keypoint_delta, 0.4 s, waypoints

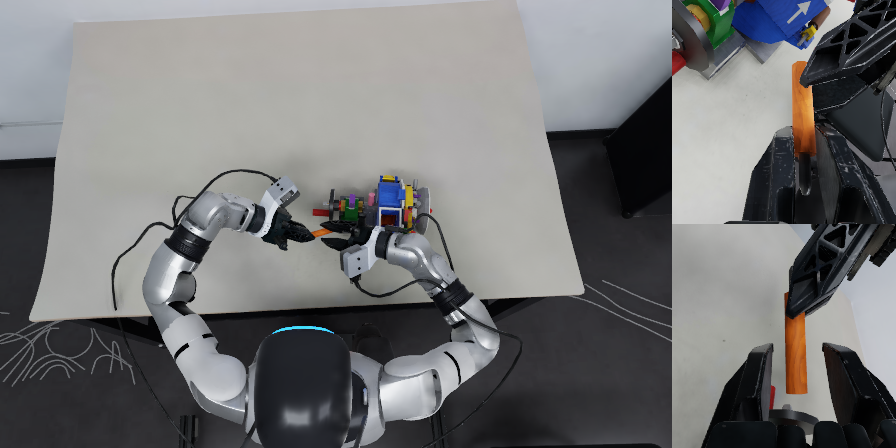R -24 893 302, -90 31 30, -5 -77 64, 29. L -58 889 296, 77 64 -5, 43 -58 -70, 11. Camera 1051, -1 94 34, 100 1 0

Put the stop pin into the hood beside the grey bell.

R493503502500504497499497502 L500500499495505509505492493
